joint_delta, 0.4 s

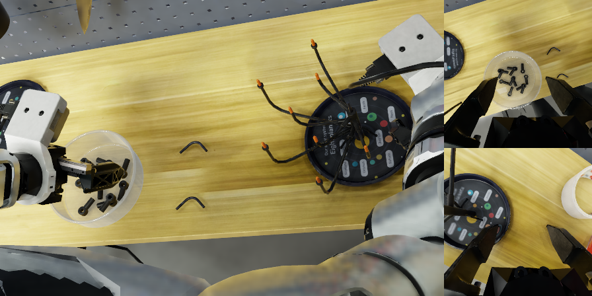R joints -44 -19 18 56 -2 24 28, 332 -163 16, 42 24 -87, 59 -80 7, 82. L joints -5 28 7 -14 -7 67 -23, 234 221 70, 47 -10 -88, -18 -98 1, 82. Camera -15 -215 697, 37 37 -85, 15 -93 -33

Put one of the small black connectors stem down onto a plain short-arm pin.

R504502500498500508495500 L519527524516491471472500
